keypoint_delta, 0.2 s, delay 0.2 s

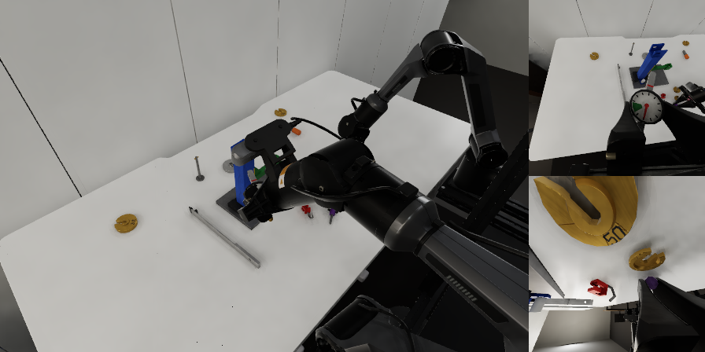R 189 669 571, -18 81 -55, 96 1 -29, 14. L -4 397 363, -41 76 51, 76 -3 65, 48. Camera 686, 0 69 72, 100 0 0

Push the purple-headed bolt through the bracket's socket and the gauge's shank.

R495468521508496495480495501 L502471510467502472532496532
